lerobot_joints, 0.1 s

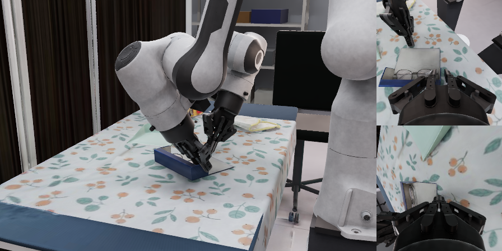R joints 27 19 10 -141 128 169 -105, 374 17 21, 24 43 -87, -44 -75 -50, 1. L joints -17 12 20 -149 -44 129 116, 337 188 40, -29 -50 -82, -87 49 1, 24. Camera 15 1061 406, 36 -89 -28, -93 -38 0
{"right_j1.pos": 26.9, "right_j2.pos": 18.6, "right_j3.pos": 10.3, "right_j4.pos": -141.3, "right_j5.pos": 128.0, "right_j6.pos": 168.9, "right_j7.pos": -104.9, "right_grip.pos": 1, "left_j1.pos": -17.5, "left_j2.pos": 12.3, "left_j3.pos": 20.2, "left_j4.pos": -148.5, "left_j5.pos": -44.2, "left_j6.pos": 129.1, "left_j7.pos": 115.5, "left_grip.pos": 28}

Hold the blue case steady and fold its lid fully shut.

{"right_j1.pos": 27.5, "right_j2.pos": 16.5, "right_j3.pos": 9.5, "right_j4.pos": -143.6, "right_j5.pos": 129.7, "right_j6.pos": 168.2, "right_j7.pos": -107.2, "right_grip.pos": 1, "left_j1.pos": -17.5, "left_j2.pos": 11.6, "left_j3.pos": 20.3, "left_j4.pos": -148.9, "left_j5.pos": -44.1, "left_j6.pos": 128.9, "left_j7.pos": 115.4, "left_grip.pos": 28}
